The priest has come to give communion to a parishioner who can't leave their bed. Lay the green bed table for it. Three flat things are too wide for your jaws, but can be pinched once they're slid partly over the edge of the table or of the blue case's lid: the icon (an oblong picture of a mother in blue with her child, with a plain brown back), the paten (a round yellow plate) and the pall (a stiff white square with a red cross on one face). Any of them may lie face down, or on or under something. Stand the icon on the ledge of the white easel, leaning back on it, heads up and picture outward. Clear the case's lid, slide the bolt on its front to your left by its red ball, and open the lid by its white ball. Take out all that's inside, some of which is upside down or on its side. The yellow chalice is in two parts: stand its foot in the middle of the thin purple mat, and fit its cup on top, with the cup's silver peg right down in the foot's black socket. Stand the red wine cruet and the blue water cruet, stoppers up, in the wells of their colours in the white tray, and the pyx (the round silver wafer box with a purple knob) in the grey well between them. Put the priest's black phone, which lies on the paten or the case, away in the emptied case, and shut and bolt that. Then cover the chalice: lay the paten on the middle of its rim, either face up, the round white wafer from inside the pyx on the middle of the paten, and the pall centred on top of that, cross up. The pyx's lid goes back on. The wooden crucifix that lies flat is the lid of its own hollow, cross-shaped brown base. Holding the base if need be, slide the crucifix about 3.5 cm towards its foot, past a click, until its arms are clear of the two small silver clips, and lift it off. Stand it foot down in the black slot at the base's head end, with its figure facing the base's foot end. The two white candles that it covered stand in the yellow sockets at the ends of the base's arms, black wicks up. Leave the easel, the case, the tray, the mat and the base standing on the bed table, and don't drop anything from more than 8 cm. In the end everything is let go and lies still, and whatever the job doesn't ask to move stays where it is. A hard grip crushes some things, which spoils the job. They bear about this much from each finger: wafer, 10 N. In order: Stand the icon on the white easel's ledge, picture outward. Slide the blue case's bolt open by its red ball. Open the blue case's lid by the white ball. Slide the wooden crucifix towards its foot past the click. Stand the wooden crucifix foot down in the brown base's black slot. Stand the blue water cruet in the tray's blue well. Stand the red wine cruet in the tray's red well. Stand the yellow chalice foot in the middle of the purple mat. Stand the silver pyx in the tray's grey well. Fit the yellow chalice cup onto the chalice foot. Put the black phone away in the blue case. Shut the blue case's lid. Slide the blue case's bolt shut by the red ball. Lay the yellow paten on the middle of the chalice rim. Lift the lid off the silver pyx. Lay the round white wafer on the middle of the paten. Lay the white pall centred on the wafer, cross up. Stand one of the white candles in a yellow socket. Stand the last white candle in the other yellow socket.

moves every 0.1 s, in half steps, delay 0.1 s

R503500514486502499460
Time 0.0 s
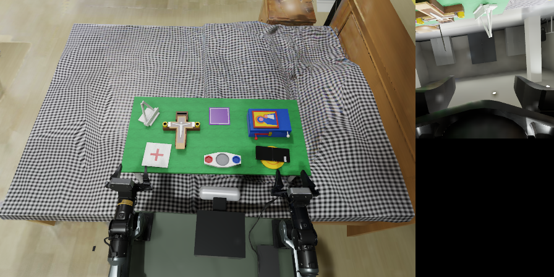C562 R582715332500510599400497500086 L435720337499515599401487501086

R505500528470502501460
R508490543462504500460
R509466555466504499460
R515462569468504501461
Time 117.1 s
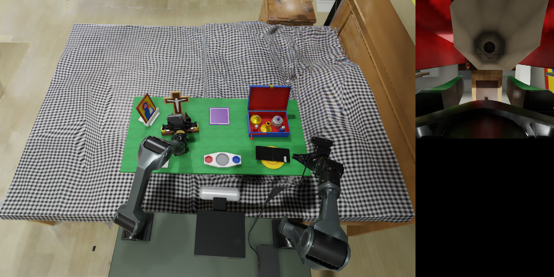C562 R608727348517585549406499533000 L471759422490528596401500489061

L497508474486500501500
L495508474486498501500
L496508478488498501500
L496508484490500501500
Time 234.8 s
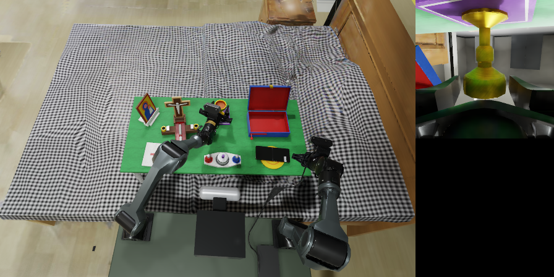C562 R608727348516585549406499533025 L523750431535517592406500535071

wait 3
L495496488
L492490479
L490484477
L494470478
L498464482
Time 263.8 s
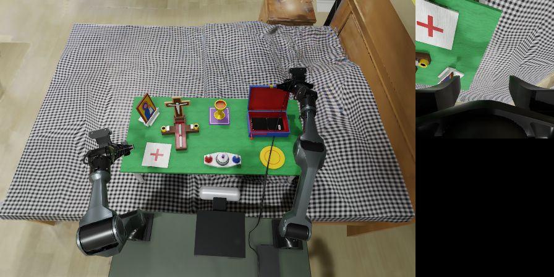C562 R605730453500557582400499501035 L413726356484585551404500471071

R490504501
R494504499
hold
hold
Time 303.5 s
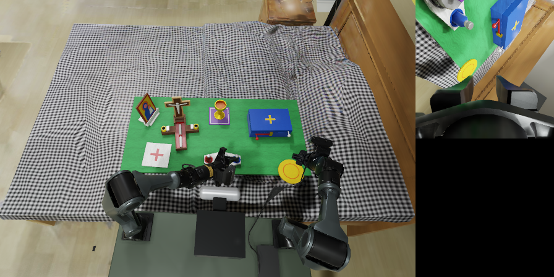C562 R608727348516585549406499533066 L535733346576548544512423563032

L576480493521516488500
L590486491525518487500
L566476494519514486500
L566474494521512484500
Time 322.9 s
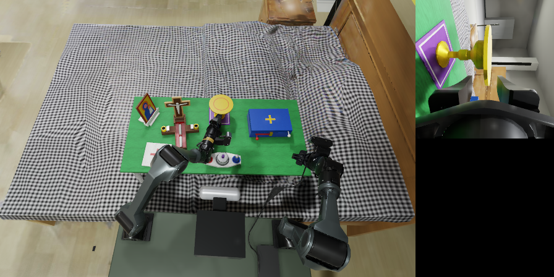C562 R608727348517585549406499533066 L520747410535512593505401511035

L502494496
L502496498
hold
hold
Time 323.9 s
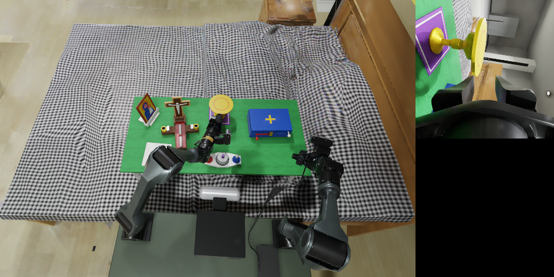C562 R608727348517585549406499533066 L521739406540516590492403521030

L503494466455510476500
L500502464454508478500
L500508462454508480500
L500512460452506481500
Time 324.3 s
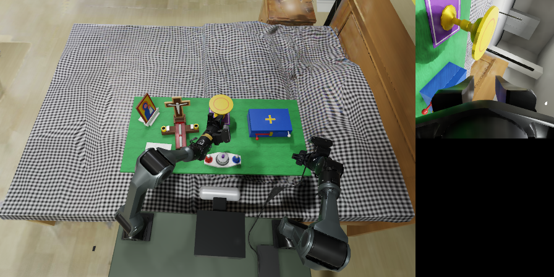C562 R608727348517585549406499533066 L522735400547529584478412542030

L500516458450504483500
L500522458448502485500
L498524456448500487500
L498530456447498489500
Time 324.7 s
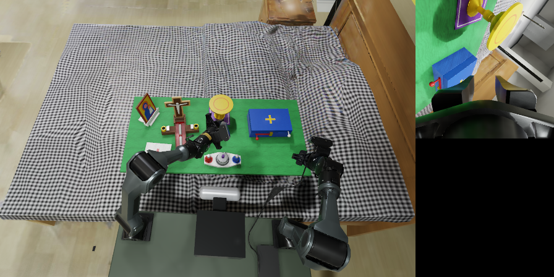C562 R608727348517585549406499533066 L523733392553542574468429563030

L497532454447496491500
L495536454445494495500
L498534456445492497500
L499536454446490499500
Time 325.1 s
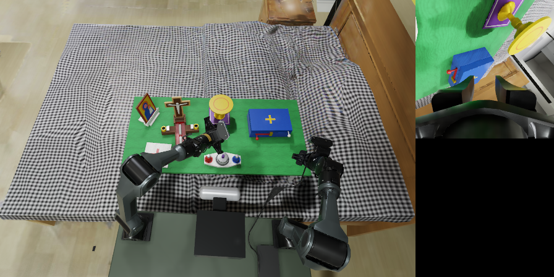C562 R608727348517585549406499533066 L523735385554556563462450578030

L499538454446488501500
L499544450446486503500
L499550448447486509500
L499556446447484513500
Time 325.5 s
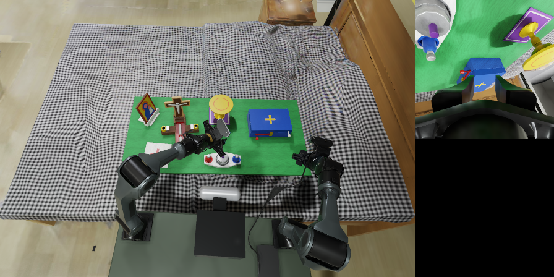C562 R608727348517585549406499533066 L523737378551569551454472584030

L497560446445482517500
L495568448448482521500
L491576453452484523500
L490574459460486524500
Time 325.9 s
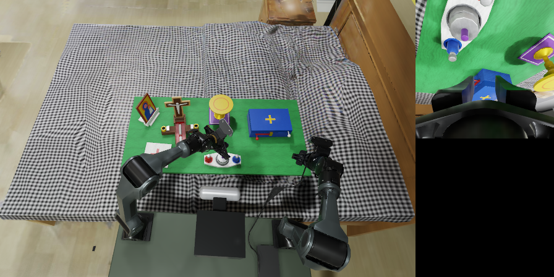C562 R608727348517585549406499533066 L525740372544581539445490583030

L487568465468490523500
L485562471472492521500
L485560473476494520500
L484558475478494520500
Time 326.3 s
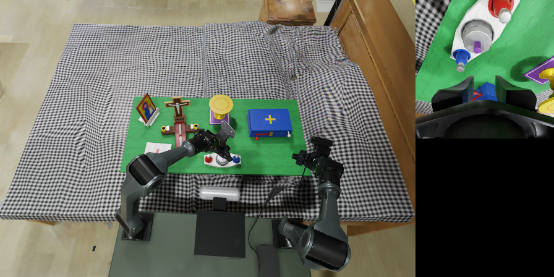C562 R608727348517585549406499533066 L525745368538587532440497580030

L483556474478496520500
L483556474478496520500
L481554474478496520500
L482550476480498520500
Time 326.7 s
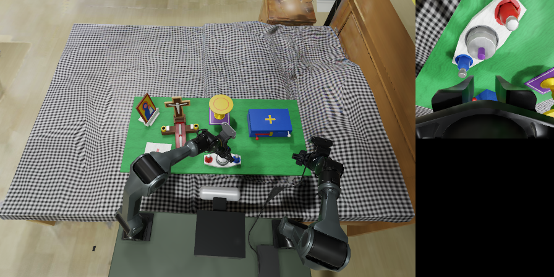C562 R608727348517585549406499533066 L525748367534590528437499578030

L480544478484500518500
L478540480486502517500
L478538482487502515500
L478538482487502515500
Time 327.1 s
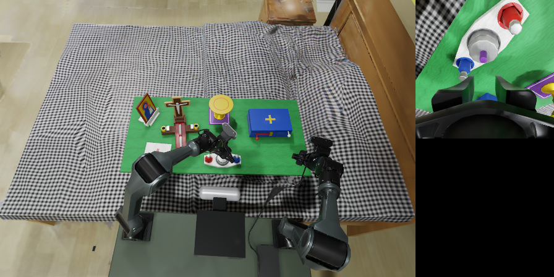C562 R608727348517585549406499533066 L526749367532591527436500577030

L480538482487502515500
L480532484487502513500
L487520487491502511500
L491508493497502506500
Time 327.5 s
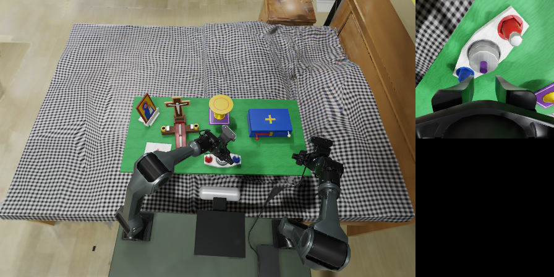C562 R608727348517585549406499533066 L524753365528593523436500577030

L498502498
hold
hold
L502512500
L504524502
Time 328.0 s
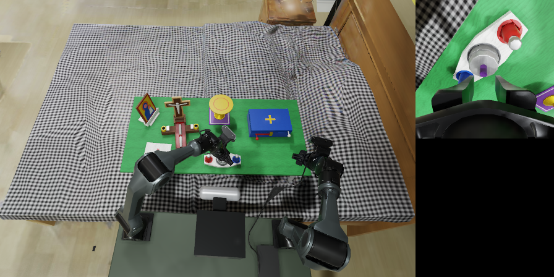C562 R608727348517585549406499533066 L523753364526594522436500577030

L506530503
L509528505
L509524505
L506514503
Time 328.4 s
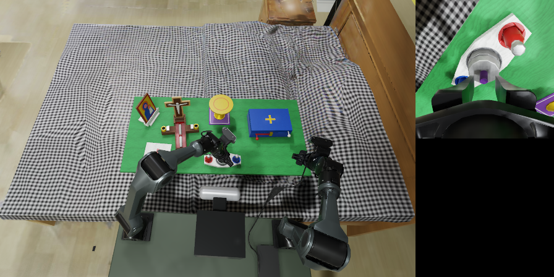C562 R608727348517585549406499533066 L523757364525595521436500577030

L506514503
L506514503
L506518503
L506518503
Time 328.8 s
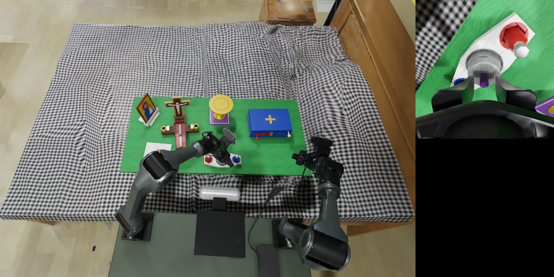C562 R608727348517585549406499533066 L524760365525595521436500577030

L506512503
L504506504
hold
hold
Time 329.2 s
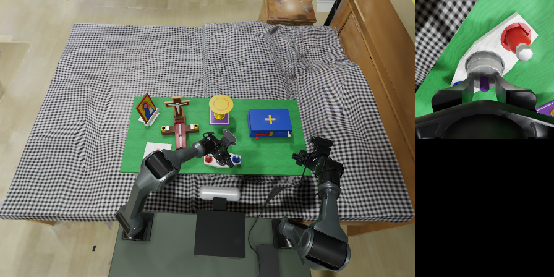C562 R608727348517585549406499533066 L524762365525595521437500577030

hold
L502500502502500496494
L502500502502500496494
L500500500500500498488
L498500498498498500488
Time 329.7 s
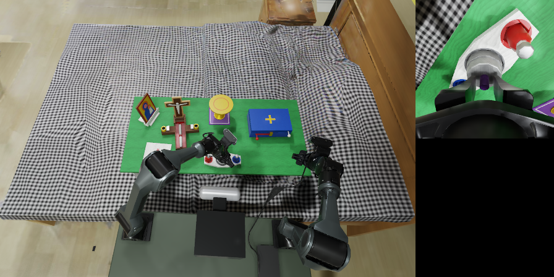C562 R608727348517585550406499533066 L525762366527594522437500578023

L498500498498498500488
L498500498498498500491
L498500498498500500492
L498500498498500500495
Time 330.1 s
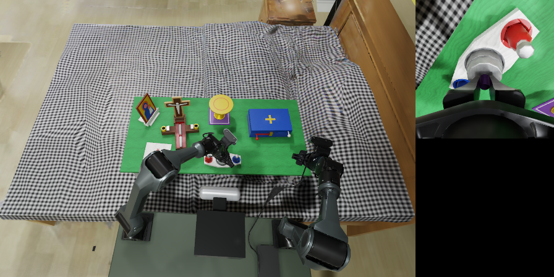C562 R608727348517585550406499533066 L525762366527594522437500578012

L498500498498500500495
L498500498498500500504
hold
hold
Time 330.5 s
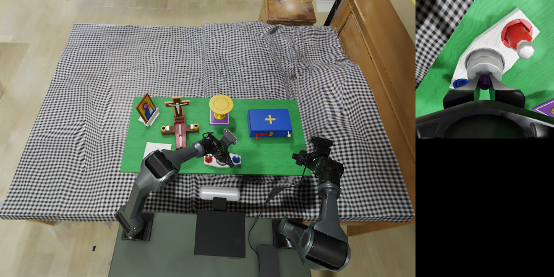C562 R608727348517585550406499533066 L525761366527594522437500578012

hold
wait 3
R478488504507490491495 L498476498
R459476510516480482495 L498452498
R445474513520474478492 L496426500504498498500
